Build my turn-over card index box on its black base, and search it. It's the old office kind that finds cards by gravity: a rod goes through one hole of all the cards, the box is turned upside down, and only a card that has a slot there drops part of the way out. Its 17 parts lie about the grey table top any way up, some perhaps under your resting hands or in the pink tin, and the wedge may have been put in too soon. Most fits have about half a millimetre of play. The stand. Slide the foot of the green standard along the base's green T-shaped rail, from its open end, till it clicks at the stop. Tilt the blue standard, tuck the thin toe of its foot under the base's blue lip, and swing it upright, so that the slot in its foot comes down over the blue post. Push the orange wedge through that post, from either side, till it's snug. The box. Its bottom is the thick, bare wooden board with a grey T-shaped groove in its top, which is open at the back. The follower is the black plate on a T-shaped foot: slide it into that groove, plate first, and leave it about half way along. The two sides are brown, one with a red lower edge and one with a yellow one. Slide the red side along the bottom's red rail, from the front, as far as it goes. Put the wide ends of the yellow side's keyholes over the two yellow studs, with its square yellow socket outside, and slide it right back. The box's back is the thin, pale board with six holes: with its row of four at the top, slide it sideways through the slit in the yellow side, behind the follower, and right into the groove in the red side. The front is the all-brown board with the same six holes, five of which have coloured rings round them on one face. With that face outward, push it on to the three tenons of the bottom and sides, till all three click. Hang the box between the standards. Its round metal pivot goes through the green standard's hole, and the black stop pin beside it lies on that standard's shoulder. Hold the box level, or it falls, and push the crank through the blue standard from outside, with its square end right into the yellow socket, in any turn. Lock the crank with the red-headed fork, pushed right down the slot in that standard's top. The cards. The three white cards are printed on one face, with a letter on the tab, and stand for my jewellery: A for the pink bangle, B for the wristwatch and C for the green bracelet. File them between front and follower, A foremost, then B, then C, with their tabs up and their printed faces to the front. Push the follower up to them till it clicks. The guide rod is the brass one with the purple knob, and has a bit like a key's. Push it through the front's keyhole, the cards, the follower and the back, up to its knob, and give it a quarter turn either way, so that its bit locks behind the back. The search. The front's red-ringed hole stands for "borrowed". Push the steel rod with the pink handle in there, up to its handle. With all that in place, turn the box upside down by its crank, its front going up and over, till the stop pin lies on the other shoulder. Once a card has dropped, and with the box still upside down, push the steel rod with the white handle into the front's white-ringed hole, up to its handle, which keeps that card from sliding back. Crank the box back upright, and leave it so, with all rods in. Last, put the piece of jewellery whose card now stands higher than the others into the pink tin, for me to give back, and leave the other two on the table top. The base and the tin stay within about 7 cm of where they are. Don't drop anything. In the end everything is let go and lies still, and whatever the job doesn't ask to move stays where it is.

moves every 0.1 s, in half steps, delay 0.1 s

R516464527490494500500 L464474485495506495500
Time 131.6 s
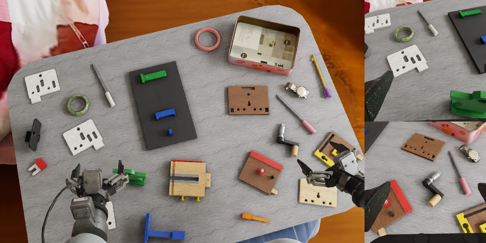C571 R582769324459560569587502550101e612724183 L445769316493561579599499510100e417729170

R531428552482486501500 L430448473489512492500
R545402577484482497500e730352636 L397428472492512499500e425358466
R550418572478484496500e709286641 L400430470492512497500e447368464
R548444561476486496500e641314633 L410448472490510498500
R549462557483490493500 L417460475492504499500
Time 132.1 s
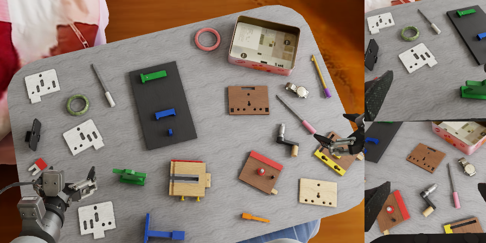C571 R588750338449568553580513559101e646702207 L430756309508567574600491498100e406707164

R544468548484492497500 L431464480492504497500e480416484
R530474536490494498500 L450478485494504499500e481428493
R530486536492496499500 L446480484494504499500
R529490542490494500500 L443478476493506495500
R534486551490494500500e511452577 L427472477492506497500
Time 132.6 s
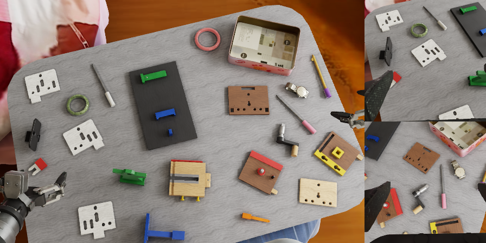C571 R595743348446574541575519564101e657682227 L416748304515570569599487493100e403692160

R527492533492498499500e505464550 L448484483494504499500e489440502
R516500515 L446488482494504499500
L445488476493506495500
L432486482492504497500e490460508
L446490484494504497500e490462512
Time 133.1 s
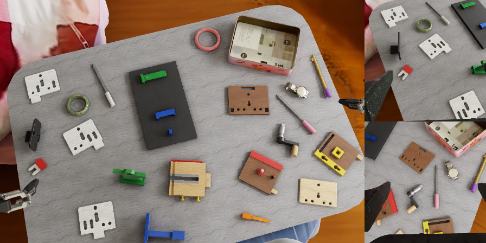C571 R599742354446576537574522564101e658676237 L403743299522573564598482487100e402681160

L456494486496502497500
L464500487494502499500
L471500491
L477498494498502498500
L481500493
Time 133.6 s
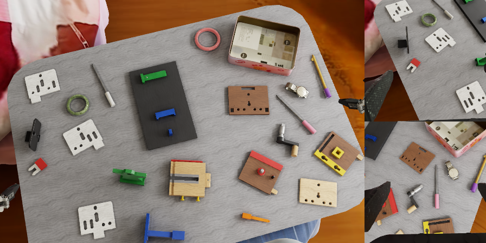C571 R599742354446576536574522564101e658676237 L394741296525575561597480485100e400676162

L483500495
L487500496498502500500e497488506
L487500496e495488507
L485500495
L489500496498500500500
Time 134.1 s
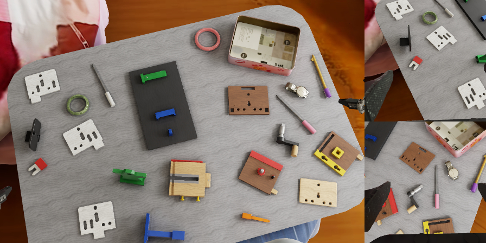C571 R599742354446576536574522564101e658676237 L391741295527575560596479483100e399674163

L492500497
hold
hold
hold
R481500493507486495460
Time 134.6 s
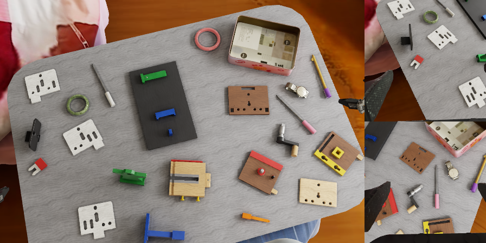C571 R599742354446576536574522564101e658676237 L390741295527576560596479483100e399674164

R462500485516474489460
R451500481519470485460
R449502479517468487460
R451502479517468487467
R453504481517470487479
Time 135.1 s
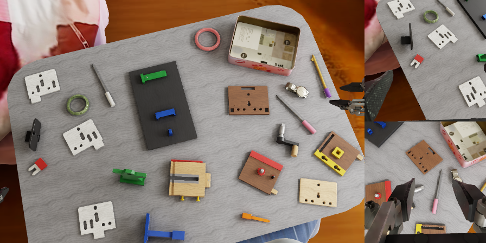C571 R591742351446577535560506580048e658676237 L390741295527576559596479484100e399674164

R451504481517468487492
R451504481517468487500
R451504481519468487500e500514510
R451504479519468487500e500516510
R449502481518468489500
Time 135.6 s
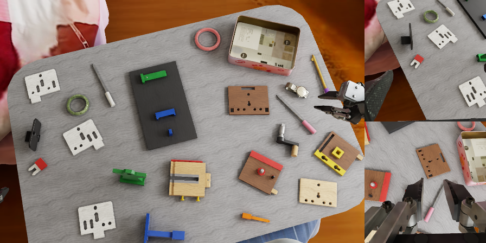C571 R579743346447579532532484593028e658676241 L390741295527576559596479484100e399674164

R451504481516468489500
R451508479516468489500
R451508479518468489500
R453508479516468489500
R453510479516468489500
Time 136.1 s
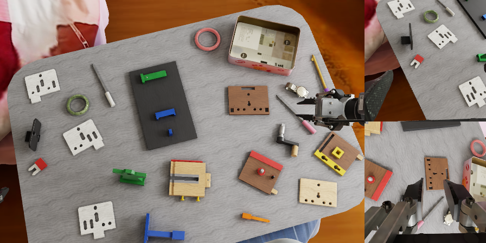C571 R567745342447579529502467594028e658677246 L390741295527576559596479484100e399674164

R453508479518466489500
R453508479518466489500
R453510481516468489500
R451510481516468489500
R451510479518468489500
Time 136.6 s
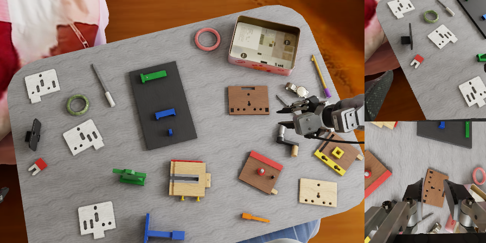C571 R555747338447581526471454584028e658677254 L390741295527576559596479484100e399674164

R453510479518468491500
R453512477516466491500
R455512480516466491500
R457512480516470491500
R464510484514476492500
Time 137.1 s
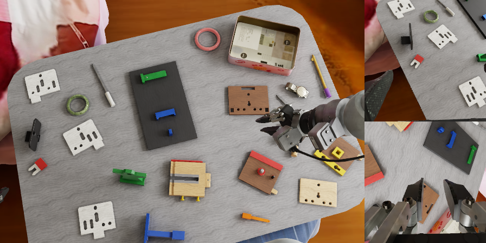C571 R544750334448582524444446563028e656677263 L390741295527576559596479484100e399674164

R468508484509478495500
R483504491504488499500
R487504494504492499500
R487506494507490497500
R483504491505488497500
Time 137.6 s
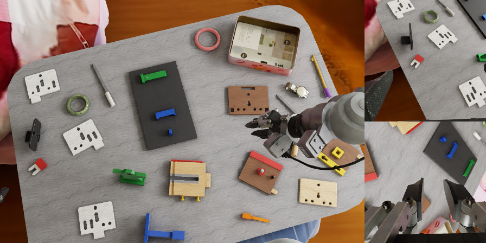C571 R539751332448582523435444552028e655677268 L390741295527576559596479484100e399674164

R487504492505490497500
R489504496505492497500
R487504494504490499500
R487504492504490499500
R493502495
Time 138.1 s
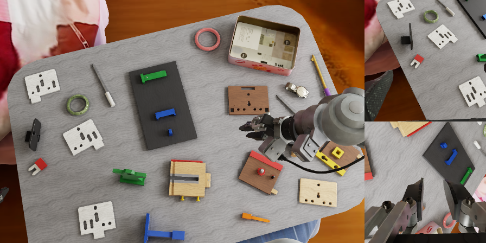C571 R535752330448582522429444543028e653678272 L390741295527576559596479484100e399674164

R495500495
R498500498
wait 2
R481506493507486495500
R464512485516472493500
R455514478516466493500
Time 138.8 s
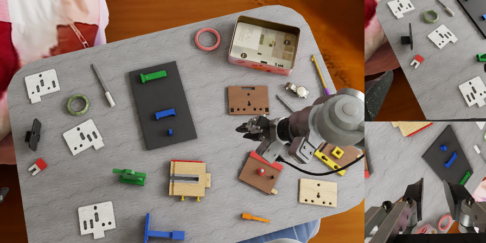C571 R532753330448583522425444534028e652678276 L390741295527576559596479484100e399674164

R457516480516466491500
R454514482516466491500
R455516478516468493500
R457516480516468493500e469486549
R457516478516466493500e466482553
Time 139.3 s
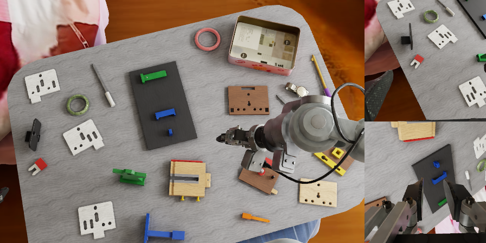C571 R521757325449584519415447501028e645679289 L390741295527576559596479484100e399674164

R460514485518466493500
R458514484516468493500
R458514484516468493500
R458516484516466493500
R458518482516466493500
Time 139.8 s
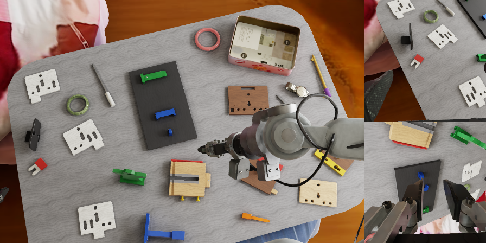C571 R509760321449584516417456466028e635677302 L390741295527576559596479484100e399674164

R458518484515468495500
R458518482515468495500
R460518485516468493500e448486542
R458518482515466495500e446484541
R459516489517466495500
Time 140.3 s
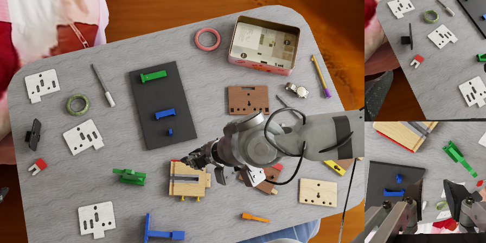C571 R498765316449585513430468436028e622677313 L390741295527576559596479484100e399674164

R462518487517468495500
R460516487517468495500
R460518483515468495500
R458518484515466495500
R460520485515466495500e436482527
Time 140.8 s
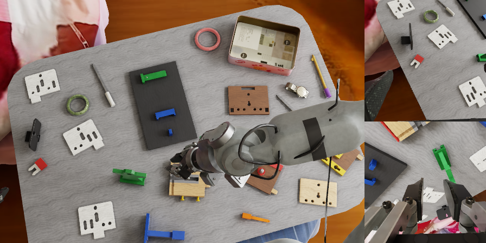C571 R487769312449585511453482414028e608675321 L390741295527576559596479484100e399674164

R460520487515468495500e433474525
R463518491515470495500
R467514492515474497500
R476510496511480498500
R484514497505488497500e460472507
